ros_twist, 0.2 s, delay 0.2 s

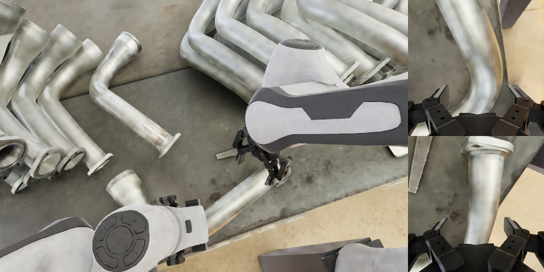R 304 -178 132, -34 21 -92, -85 -48 20, 81. L 230 37 100, 10 -17 -98, -99 11 -12, 81. Camera 148 4 762, 41 -13 -90, -28 -96 1

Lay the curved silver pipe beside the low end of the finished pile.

right_twist: {linear: {x: -0.011, y: -0.019, z: 0.005}, angular: {x: 0.17, y: -0.24, z: -0.03}}
right_gripper: {position: 0.081}
left_twist: {linear: {x: -0.022, y: -0.096, z: 0.045}, angular: {x: 0.07, y: -0.18, z: 0.66}}
left_gripper: {position: 0.081}
